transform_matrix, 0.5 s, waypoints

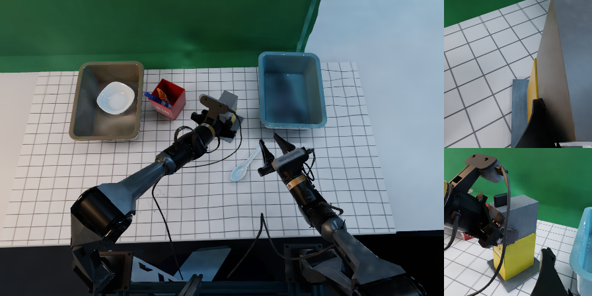R 329 -181 190, 90 41 -13, 42 -91 0, 39. L 440 -50 120, 67 -37 -65, -48 -88 0, 48. Camera 73 -32 878, 33 -2 -94, -3 -100 1
right matrix: 0.119 0.416 0.902 0.329 0.057 -0.909 0.412 -0.181 0.991 0.002 -0.132 0.190; gripper: 0.039
left matrix: 0.570 -0.483 0.665 0.440 -0.311 -0.876 -0.369 -0.050 0.761 0.003 -0.649 0.120; gripper: 0.048

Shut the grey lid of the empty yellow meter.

right matrix: 0.213 0.354 0.910 0.322 0.118 -0.934 0.336 -0.197 0.970 0.036 -0.241 0.192; gripper: 0.040
left matrix: 0.583 -0.483 0.653 0.439 -0.329 -0.876 -0.353 -0.049 0.743 -0.009 -0.670 0.107; gripper: 0.062
